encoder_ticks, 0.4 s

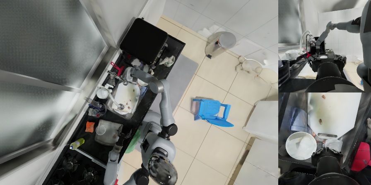R joints -131 -48 39 71 30 22 -34, 509 -503 68, 11 4 -99, 93 35 12, 3. L joints 153 22 -73 -122 -61 -36 18, 298 -22 293, 10 -99 0, -99 -10 -5, 101. Camera 310 -274 1572, 4 -7 -100, -87 -50 0
557,1506,2486,2851,2386,2295,1658,3,3790,2295,1221,656,1353,1638,2251,101

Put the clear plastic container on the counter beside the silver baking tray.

681,1525,2471,2915,2386,2288,1583,0,3790,2295,1221,656,1353,1638,2251,101
